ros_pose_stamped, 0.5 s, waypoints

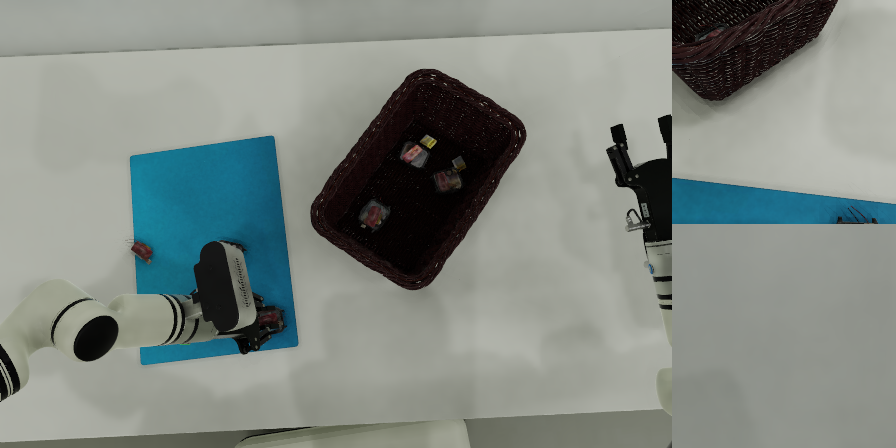R 419 -406 195, 97 8 21, 10 -99 -10, 60. L 272 97 30, 6 -50 -86, -99 -10 -1, 19. Camera 158 14 912, 26 -3 -96, -13 -99 0
right_pose: {position: {x: 0.4185, y: -0.4059, z: 0.1951}, orientation: {x: -0.628, y: 0.006, z: -0.775, w: 0.071}}
right_gripper: {position: 0.0596}
left_pose: {position: {x: 0.2722, y: 0.0966, z: 0.0296}, orientation: {x: 0.717, y: -0.647, z: 0.195, w: 0.173}}
left_gripper: {position: 0.0194}

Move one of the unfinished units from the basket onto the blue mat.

left_pose: {position: {x: 0.2712, y: 0.0964, z: 0.0282}, orientation: {x: 0.714, y: -0.650, z: 0.194, w: 0.171}}
left_gripper: {position: 0.0344}
